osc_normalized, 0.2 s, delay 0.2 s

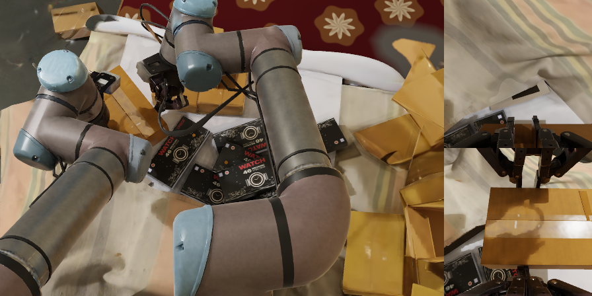R 640 154 200, -26 28 -92, 72 69 0, 0. L 551 261 197, 3 -4 -100, 73 69 -1, 24. Camera 119 -44 1271, 38 4 -92, 11 -99 0

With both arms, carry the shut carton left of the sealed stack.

[0.020, 0.014, -0.029, 0.002, -0.001, -0.085, 0.99, 0.056, 0.038, -0.028, -0.001, -0.001, -0.091, 0.44]
